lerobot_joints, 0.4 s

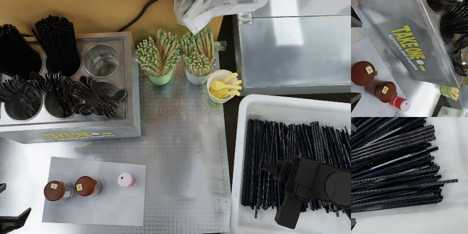R joints 3 -83 17 -110 45 -37 53, 325 -396 133, 17 -1 -99, 35 94 5, 106. L joints 76 56 49 -133 43 16 -27, 289 329 201, 55 -53 -64, -69 -72 0, 88. Camera 273 -88 1159, 22 -1 -98, -6 -100 0
{"right_j1.pos": 2.7, "right_j2.pos": -82.5, "right_j3.pos": 17.0, "right_j4.pos": -110.1, "right_j5.pos": 44.5, "right_j6.pos": -37.5, "right_j7.pos": 52.9, "right_grip.pos": 100, "left_j1.pos": 75.7, "left_j2.pos": 55.7, "left_j3.pos": 48.7, "left_j4.pos": -133.3, "left_j5.pos": 42.9, "left_j6.pos": 16.4, "left_j7.pos": -27.2, "left_grip.pos": 82}

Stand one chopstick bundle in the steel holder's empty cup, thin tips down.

{"right_j1.pos": 1.1, "right_j2.pos": -82.3, "right_j3.pos": 25.4, "right_j4.pos": -101.1, "right_j5.pos": 59.3, "right_j6.pos": -52.6, "right_j7.pos": 38.2, "right_grip.pos": 100, "left_j1.pos": 75.7, "left_j2.pos": 55.7, "left_j3.pos": 48.7, "left_j4.pos": -133.3, "left_j5.pos": 42.9, "left_j6.pos": 16.4, "left_j7.pos": -27.2, "left_grip.pos": 82}
